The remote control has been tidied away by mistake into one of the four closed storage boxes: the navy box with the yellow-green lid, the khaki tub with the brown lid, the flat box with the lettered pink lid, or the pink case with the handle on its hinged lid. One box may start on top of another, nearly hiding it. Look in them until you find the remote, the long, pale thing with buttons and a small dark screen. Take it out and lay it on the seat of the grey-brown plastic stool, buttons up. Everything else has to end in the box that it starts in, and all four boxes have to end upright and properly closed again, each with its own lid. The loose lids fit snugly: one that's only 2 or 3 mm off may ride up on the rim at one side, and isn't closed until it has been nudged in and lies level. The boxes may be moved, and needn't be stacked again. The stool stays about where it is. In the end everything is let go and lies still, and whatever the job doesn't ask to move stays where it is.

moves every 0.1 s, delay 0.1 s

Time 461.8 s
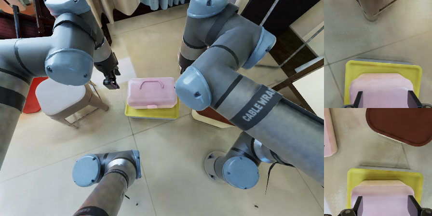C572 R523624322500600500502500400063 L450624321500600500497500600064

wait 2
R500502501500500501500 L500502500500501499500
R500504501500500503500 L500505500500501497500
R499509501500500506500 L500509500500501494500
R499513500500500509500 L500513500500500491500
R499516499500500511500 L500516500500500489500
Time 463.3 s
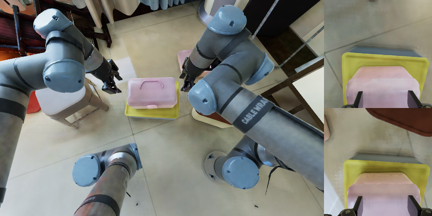C572 R522635322476597500502500400063 L450635320524597500498500600064

R499522499500500512500 L499521501500501489500
R499518499500500509500 L500518501500501492500
R499520499500500506500 L500520501500500494500
R499521499499500504500 L500520500500500496500
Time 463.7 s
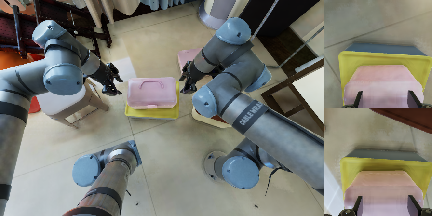C572 R522639322468595500502500400063 L450640320532595500499500600064

R500522499 L500522500
R500524499 L500524500
R500522500 L500522500
R499522500 L501522501
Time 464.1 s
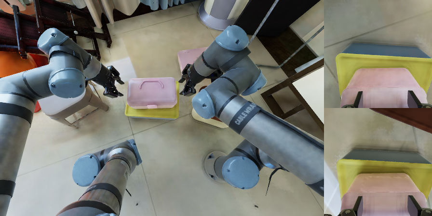C572 R522645322466594499502500400063 L450645320534594500498500600064

R499522500 L501522501
R498521499 L501521501
R498520499 L502520500
R498519499 L502519500
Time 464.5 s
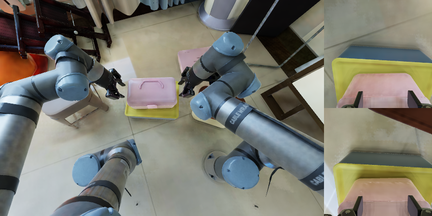C572 R522650322466594499502500400063 L450650321534594500498500600064

R498517499 L502517500
R498513499 L502513500
R497512499 L502511500
R497511499 L503510500
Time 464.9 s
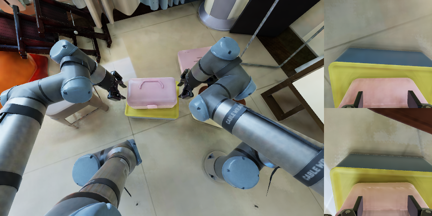C572 R522653322466594499502500400063 L451654320534594500498500600064

R497511499 L503510500
R497510499 L504510501
R497510499 L503509501
R497508499 L503508501
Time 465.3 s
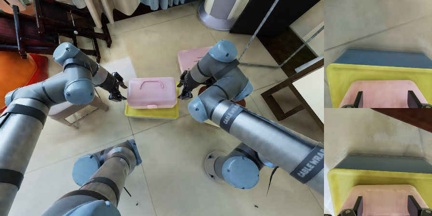C572 R521655322466594499502500400063 L451656320534594500498500600064

R497507499 L502507500
R498507500 L502507500
R498507500 L502506500
R498506500 L502506500
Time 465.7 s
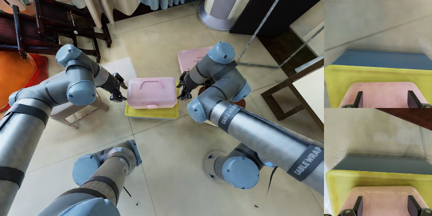C572 R521657322466594499502500400063 L452658321534594500498500600064

R498506499 L502506500
R499505499 L501505500
R499505499 L501505500
R498504499 L502504500
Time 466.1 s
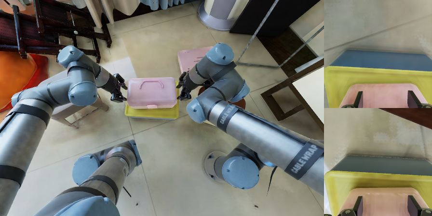C572 R520659322466594499502500400063 L452659320534594500498500600064

R497503499 L503503501
R496503499 L504502501
R496502499 L504502501
R496502499 L504501500
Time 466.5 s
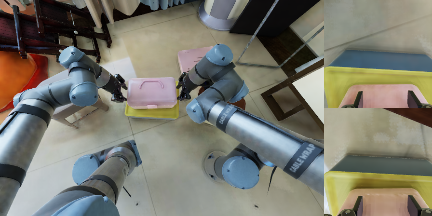C572 R520659322466594499502500400063 L452660321534594500498500600064

R496502499 L504501500
R496502500 L504501500
R496501500 L504501500
R496501500 L504501500
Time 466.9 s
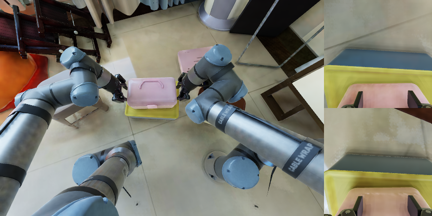C572 R519660322466594499502500400063 L453660321534594500498500600064

R496500500 L503500500
R496500500 L503500500
R497499500 L503500500
R497499500 L503500500
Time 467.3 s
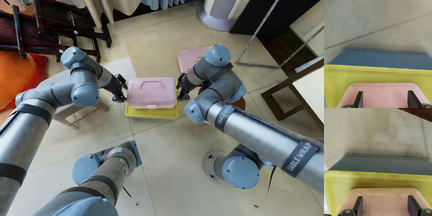C572 R519660322466594499502500400063 L453660321534594500498500600064

R497498500 L503500500
R497498500 L503500500
R497498500 L503500500
R497498500 L502500500
R497498500 L502500500
R497498500 L502500500
R497498500 L502500500
R497498500 L502500500
R497498500 L502500500
R497498500 L502500500
R497498500 L502499500
R497492500 L502493500
R497486500 L502487500
R497484500 L502485500
R497481504 L501483504
R496480508 L501482508
R496479511 L501482512
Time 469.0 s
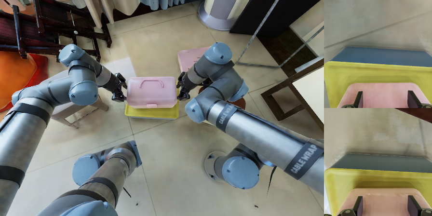C572 R519657323467594499502499400063 L453657321534594500498501600064

R496481512 L501483512
R496485515 L501488516
R496490518 L501492518
R496494521 L501495521
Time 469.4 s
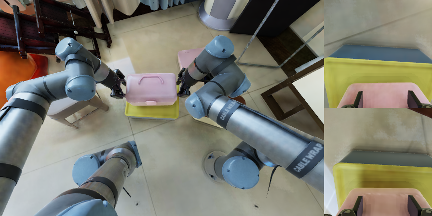C572 R519653326467594499502500400063 L453653324534594500498500600064

R496496523 L501497523
R496497523 L500498524
R496497523 L500498524
R496497524 L500499525
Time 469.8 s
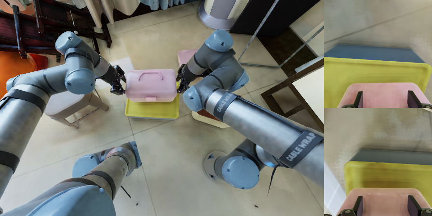C572 R518653331466594499502500400063 L453653329534594500498501600064

R496498524 L500499525
R496498524 L500499526
R496498524 L500499525
R496498524 L500499525
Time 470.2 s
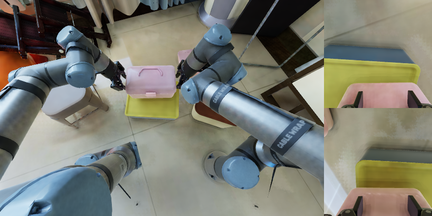C572 R518652337466594499502500400063 L452652335534594500498501600064

R496498524 L500499525
R496498524 L500499525
R496498524 L500499526
R496498523 L500499525
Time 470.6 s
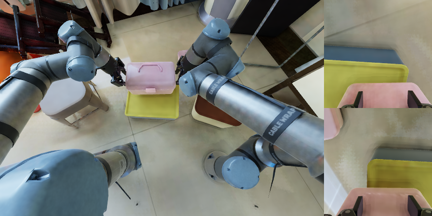C572 R517652343466594499502500400063 L452652341534594500498501600064

R496498524 L500499525
R495499524 L500499525
R495499524 L500498526
R495499524 L500498526
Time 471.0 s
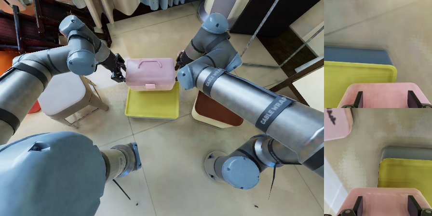C572 R517652348466594499502500400063 L451652347534594500498501600064

R496498523 L501499525
R496498523 L501499525
R496498524 L501499525
R496498524 L500499526
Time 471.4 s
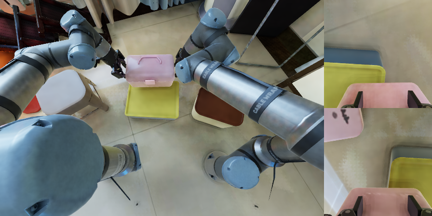C572 R516652354466594499502500400063 L451652352534594500498501600064

R495498524 L500499526
R495499523 L500499526
R496499523 L500499525
R496499524500501501500 L501499525
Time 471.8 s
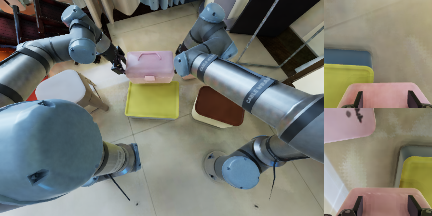C572 R516652360466594499502500400063 L450652358534594500498501600064

R496499524 L501499525
R496498524 L501499526
R496498524 L501499525
R495498524 L501499525
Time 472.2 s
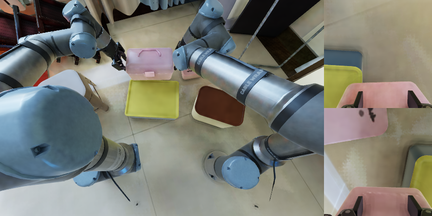C572 R516652365466594500501500400063 L450652364534594500498500600064

R495498524 L501499525
R495498524 L500499525500501500500
R495498524 L501499525
R495498523 L501499524
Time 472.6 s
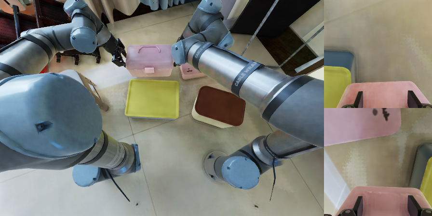C572 R515652371466594500500500400063 L450652370534594500498500600064

R495502523 L501502523
R495505522 L500506522
R495508521 L500509522
R495508518 L501509519
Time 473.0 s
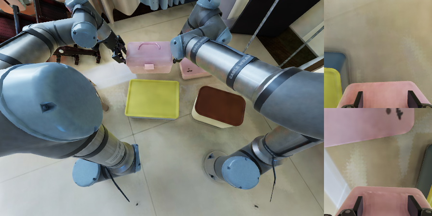C572 R515653377466594500501500400063 L449653376534594500499501600064

R495512514 L501513515
R495515510 L501517511
R495519507 L501520508
R495521505 L501522505
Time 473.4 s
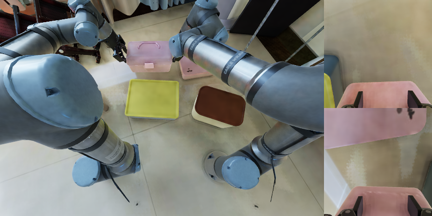C572 R514656380466594500500500400063 L449656379534594500499501600064

R495521503 L501523504
R496523502 L501524503
R496523502 L501524502
R495524502 L501524502
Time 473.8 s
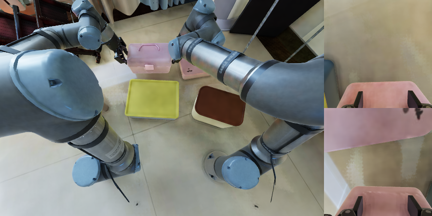C572 R514661381466594500500500400063 L448661380533594500499500600064

R495523502 L501524502
R495523501 L501523502
R496517501 L501518502
R496516500 L502517501
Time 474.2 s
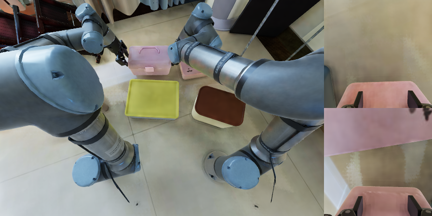C572 R514666381466594500500500400063 L448666380533594500499500600064

R496515500 L502516501
R496515500 L502516501
R496514500 L502516501
R496513500 L502515501
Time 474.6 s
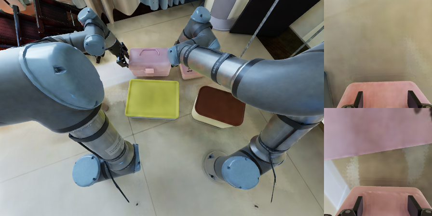C572 R514671382466594500500500400063 L448671381533594500499500600064

R496512500 L502514500
R496511500 L502512500
R496510499 L502511500
R496509499 L502510500
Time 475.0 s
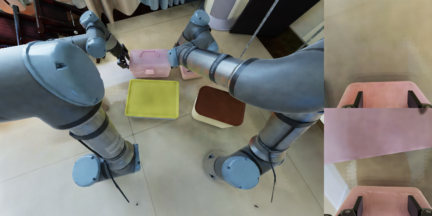C572 R513673382466594500500500400063 L448673381533594500499500600064

R496509499 L502509500
R496507499 L502508500
R496506499 L502507500
R496506499 L502506500
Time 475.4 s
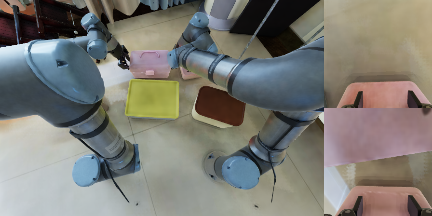C572 R513676382466594500500500400063 L448676381533594500499500600064

R496505499 L502506500
R496505499 L502506500
R496504499 L502505500
R496504499 L502505500
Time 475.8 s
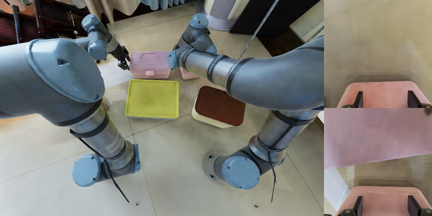C572 R513677382466594500500500400063 L448677381533594500499500600064

R496504499 L502505500
R496504499 L502505500
R496504499 L502505500
R496504499 L502505500
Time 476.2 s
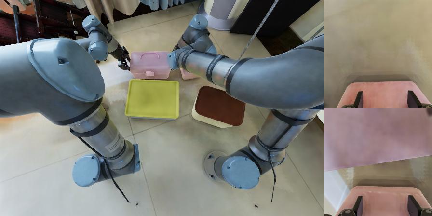C572 R513678382466594500500500400063 L448678381533594500499500600064

R496504499 L502505500
R496504499 L502505500
R496504499 L502505500
R496504499 L502504500
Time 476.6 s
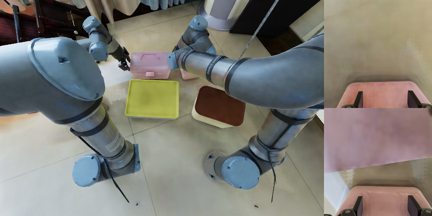C572 R513679382466594500500500400063 L448679381534594500499500600064

R496502499 L502503500
R496501499 L502502500
R496501499 L502502500
R496500499 L502502500
R497500499 L502501500
R497500499 L502501500
R497500499 L502501500
R497500499 L502501500
R497500499 L502501500
R496500499 L502501500
R496500499 L502501500
R497500499 L502501500
R497500499 L502501500
R498500499 L501501500
R499500499 L499501500
R502500499 L497501500
R505500499 L494500500
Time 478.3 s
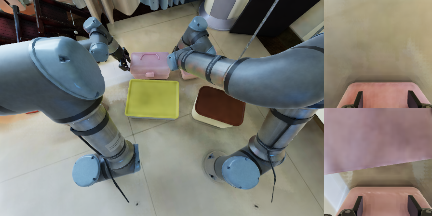C572 R513680382466594500501500400063 L448680381534594500499500600064

R508500499 L491500499
R511500500 L489500499
R509493500 L491494500
R507486500 L492488500
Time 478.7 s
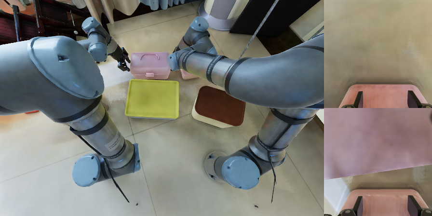C572 R515680382466594500501500400063 L446680381534594500499501600064

R505482499 L494483500
R503478499 L496478501
R501475500 L497476501
R500474500 L498475501
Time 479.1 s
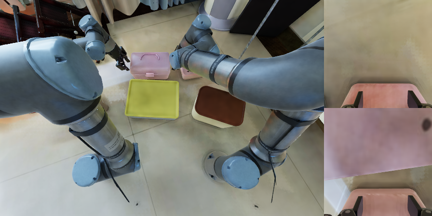C572 R517676381466594499501500400063 L444676381534594500499501600064

R500473501 L499474501
R499474501 L499475501
R499474501 L500475501
R499474500 L500474501
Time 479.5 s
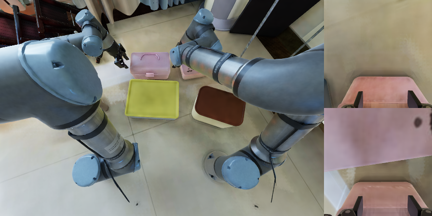C572 R517670381466594499501500400063 L444670381534594500499501600064

R499473500 L500474501
R499473500500500499500 L500474501
R499477500 L500478501
R499477500500500497500 L500478501501501503500
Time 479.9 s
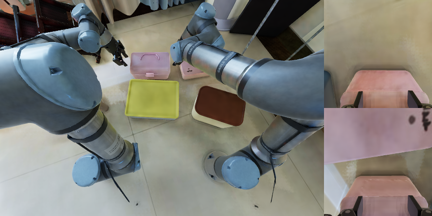C572 R517664381466594499501499400063 L444664381534594500499501600064

R499477500500500494500 L500477501501501506500
R499481500501500495500 L500481501501501506500
R499480500501500493500 L500481501500500508500
R499480500501500491500 L500481501500500509500
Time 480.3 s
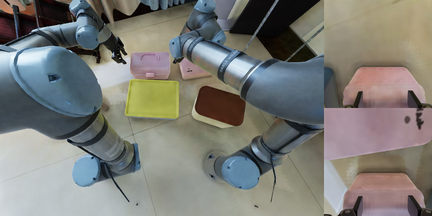C572 R517660381470595499501500400063 L444660381530595500500500600064

R498479500500500490500 L500480501500500511500
R498478500500500488500 L500478501500500512500
R498477500500500488500 L500477501500500512500
R499476500500500487500 L501477501500500513500
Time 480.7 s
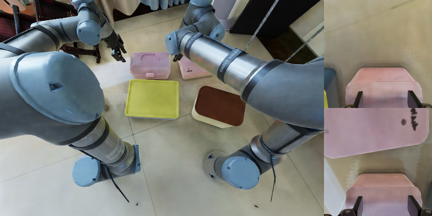C572 R517656381479598499501500400063 L444656381522598499500501600064

R499476500500500487500 L501477501501500513500
R499476500500500487500 L501477501501500513500
R498476500500500488500 L501477500501500513500
R498476500501500488500 L500477500500500513500
